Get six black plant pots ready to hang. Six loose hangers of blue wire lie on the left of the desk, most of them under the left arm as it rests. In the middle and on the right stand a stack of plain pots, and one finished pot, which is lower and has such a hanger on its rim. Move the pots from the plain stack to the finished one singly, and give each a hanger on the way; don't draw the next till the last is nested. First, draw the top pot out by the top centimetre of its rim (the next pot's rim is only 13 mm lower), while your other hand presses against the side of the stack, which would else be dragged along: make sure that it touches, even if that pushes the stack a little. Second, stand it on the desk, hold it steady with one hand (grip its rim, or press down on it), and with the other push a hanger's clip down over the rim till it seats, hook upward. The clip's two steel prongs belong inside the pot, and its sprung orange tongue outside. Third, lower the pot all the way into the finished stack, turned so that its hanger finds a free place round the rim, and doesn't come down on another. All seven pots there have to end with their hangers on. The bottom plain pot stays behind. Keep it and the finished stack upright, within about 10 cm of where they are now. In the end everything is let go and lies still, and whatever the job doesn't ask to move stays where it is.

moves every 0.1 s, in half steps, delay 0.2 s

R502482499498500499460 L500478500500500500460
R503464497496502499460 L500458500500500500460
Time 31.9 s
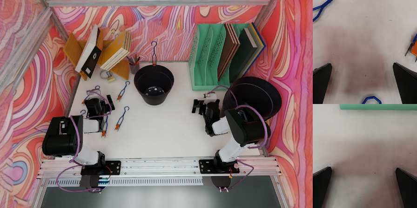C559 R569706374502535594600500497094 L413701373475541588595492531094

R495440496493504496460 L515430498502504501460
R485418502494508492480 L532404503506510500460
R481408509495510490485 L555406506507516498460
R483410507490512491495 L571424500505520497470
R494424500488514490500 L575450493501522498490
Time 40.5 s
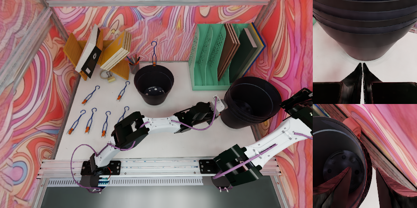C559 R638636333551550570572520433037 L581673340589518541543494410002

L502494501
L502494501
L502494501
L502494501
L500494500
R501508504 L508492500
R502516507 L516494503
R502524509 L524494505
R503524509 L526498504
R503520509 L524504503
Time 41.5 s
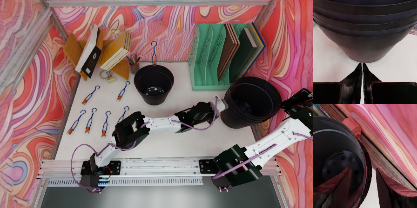C559 R638638333551550570572520433037 L583672340590516541542494410002

R506516508 L520510502498500506500
R507508506 L510514501498498508500
R505508504 L508516502498498508500
R505508504 L508516502496498507500
R503510503 L507514504496498507500
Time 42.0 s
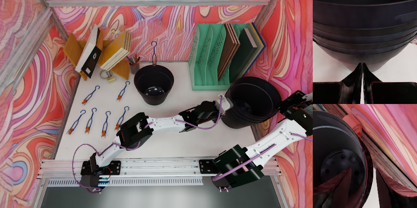C559 R638642335550550571572520434037 L588671340590514540541494409002

R501510502501502498491 L507514504496498507500
R502508501501502498492 L505516504498498508500
R502506501501504498494 L505514504498498508500
R502504501 L506516502498498506500
R502502501 L503516503496498505500
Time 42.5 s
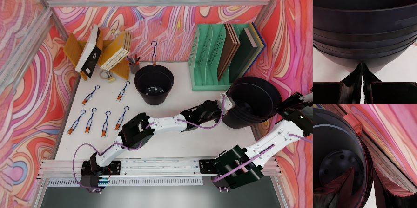C559 R638645335550550571573520434029 L590670341590514540541494409002

R504502499 L501516502496498505500
R504502499 L499516504496496505500
L499514504496496505500
L497514503496496505500
L497514503496498505500
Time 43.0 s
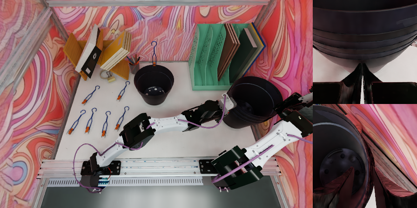C559 R638645335550549571573520434029 L591670341591514540541494409002

L497514503496498505500
L497514503496496505500
L497514503496496505500
L497514503498496506500
L497514503
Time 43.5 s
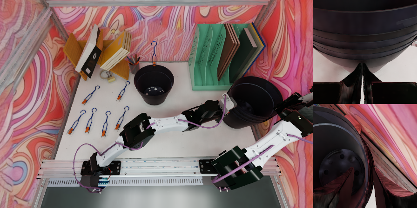C559 R638645335551549570572520433029 L591670341590515540541494409002

L497514503
L497514503
L497514503
L498514501
L498512501
L498510501498498501505
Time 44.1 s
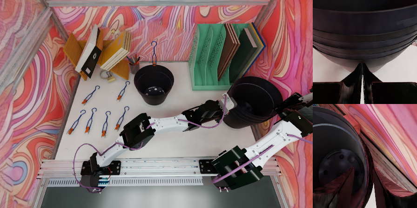C559 R638645335552549570572520433029 L591671341590516540541494409002

hold
L497494503
L497492503
L497492503
L497492503
L497492503
L497492503
L497492503
L497492503
L498492501
R500500500500498500472 L501494504
R500500500500498500472 L503494505
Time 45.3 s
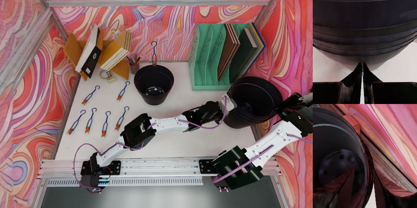C559 R638645335552549570572520433029 L591673341590518540542494409002

R500500500500498500483 L503492503
R496502501 L503492503
R496502501 L503494503
R496502501 L503498503
L501498502
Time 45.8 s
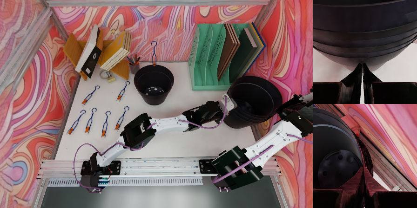C559 R639645335552549570571520433001 L591673341590517540542494409002

R496502501
R496502501
L501498502
R496502501 L501498502
R496502501
hold
R496502501
R496502501
hold
R496502501
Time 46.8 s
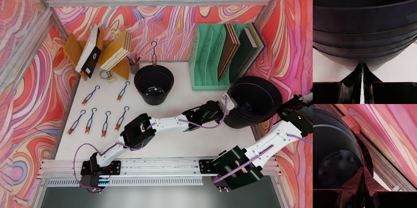C559 R639645335552549570571520433001 L591672341590518540542494409002

R496502501
hold
R498502501
R498502501
R498502501
R496502501
R496502501
R496502501
R498502501
R496502501
R498502501
hold
L504500501
L504500501
R496492501 L503500503
R494484500
R491468502 L502500501
R491452502499498504500 L504500501
R489430501 L504498501
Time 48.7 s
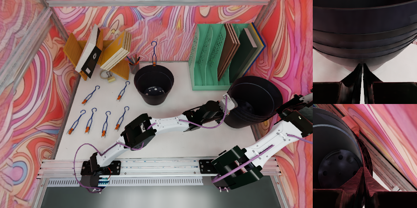C559 R639645335552549570571520433001 L592672341590517540542494409002

R487416500504500501500 L504498501
R485406495506502500500
R485402494508504500500 L502498501
R490424493506504502500
R494422492508506500500
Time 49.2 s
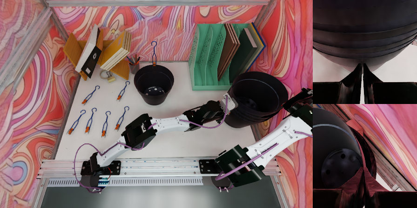C559 R637631335550548572574519435001 L593673341590517540542494409002

R495420488510508501500
R499428489510510501500
R498418485513510500500 L500500500
R501418484513514500500
R503414482513514498500
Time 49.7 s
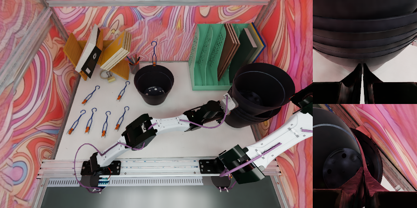C559 R634619335548545575576522439001 L593672341590517540542494409002

R505414485514514496500
R507426483512514495500 L478502489
R509436484512516495500 L457504483
R506446487511514499500 L428506474499500504500
R500450487511514499500 L407488470497498503500
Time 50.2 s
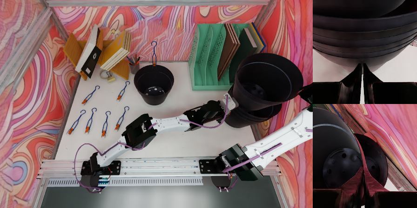C559 R631607334547540578576525441001 L592675341590518540542494409002

R503456489509514498500 L426446476
R497456489509512498500 L427416485499496489500
R492456491508510500500 L423416494496494493500
R487452494510508501500 L404448492489492503500
R478452496510506501500 L393470502483490509500
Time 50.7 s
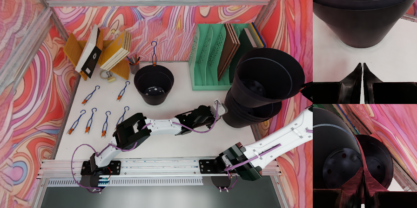C559 R627602333545539580576529443001 L579677336589524540542493410002

R473456498510504501500 L385486507478486517500
R467456499510502501500 L381500508475486522500
R479462500508504500500 L401508502477490520500
R473466500508502500500 L400512499477490522500
R468468503508500500500 L394518498474488524500
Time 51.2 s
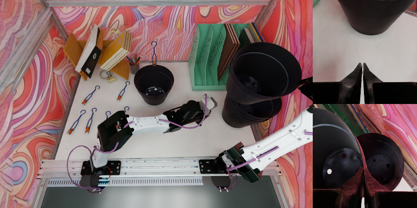C559 R619597333540537584579533448001 L563671338584532544549488414002

R457468506510498503500 L380524498471488529500
R468468501510502501500 L397518496474490524500
R460468501511500499500 L397514494474490524500
R453470503509496498500 L395520489472490525500
R441474508509490498500 L381528485469490528500
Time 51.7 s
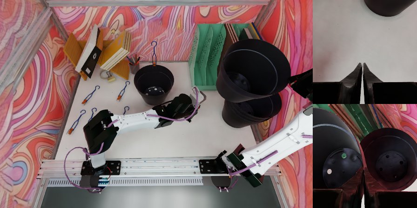C559 R610595335531537588581538456001 L549670342577544546558484420002

R463478506509496498500 L398528486472492523500
R470486503507498498500 L394526485472490525540
R469498507505496497500 L393526483470490524540
R460510515503490497500 L380528481467490528540
R481506515 L397522482472492523517
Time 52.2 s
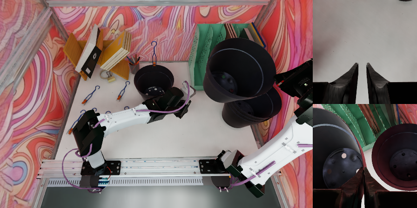C559 R596594336515535592587539471001 L535671344568558545565481427041

R491512516503500490500 L396520479472490523513
R495518517504500487500 L395520475470490522500
R487534523503496484500 L384520476467488526500
R499522523505500485500 L400514479473490521500
R502522521506502481500 L400508479473490521500
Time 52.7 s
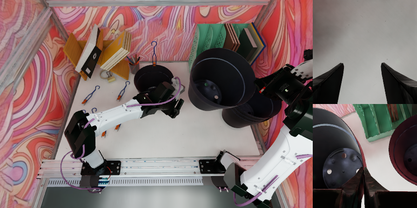C559 R583603336497539592591539486001 L519673346556571542574480435058

R504524520509504478500 L401504477473490519500
R494542521507498477500 L390500478471488521500
R503526520508502479500 L408492479476492516500
R510524522512506481500 L409490477476492516500
R508526523514506481500 L406494474474492517500
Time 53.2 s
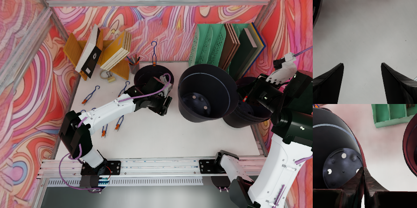C559 R574616336485545588594535498001 L502676349543582537582481446058

R498544520512502481500 L393498474471492521500
R502526521513504483500 L407496474476494518500
R509520526515508484500 L407498470476494518500
R510522528517508484500 L406500466473496519500
R505536526515506484500 L393502466470494522500
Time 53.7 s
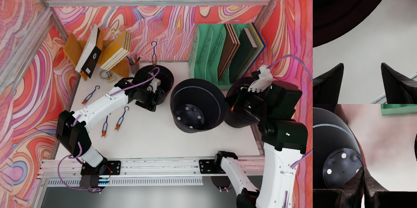C559 R568627335478548585595530507001 L489676351532589531589483457058

R509520526514508488500 L409500471476496518500
R513514527516510488500 L410504467473496519500
R514514529520510489500 L407512462470496522500
R507528527518508489500 L396514465465492525500
R509514526517510491500 L415516469471494521500
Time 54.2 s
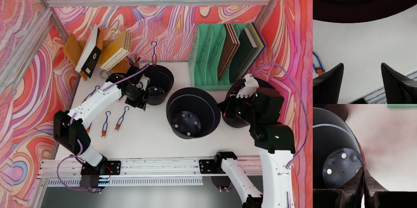C559 R564639334474550583595526514001 L474675351522595524593487465058

R512508529517512491500 L412526465466496523500
R517508532519514493500 L410530460463496525500
R516518530517514493500 L400530464463494526500
R514526529514512494500 L393540466460492530500
R514524529517512493500 L400544464460496530500
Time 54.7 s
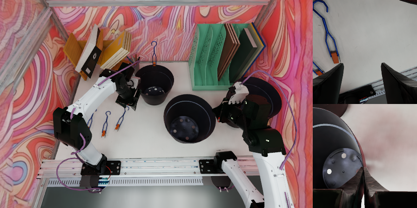C559 R561649333471552580595524519001 L460678353511598513596492474058

R518512530518514495500 L422540460463500525500
R520502531518516495500 L441544459467504521500
R522492532518516495500 L458540460470506518500
R522490532518516495500 L464542460472508517500
R522492530516516494500 L466542459473506515500
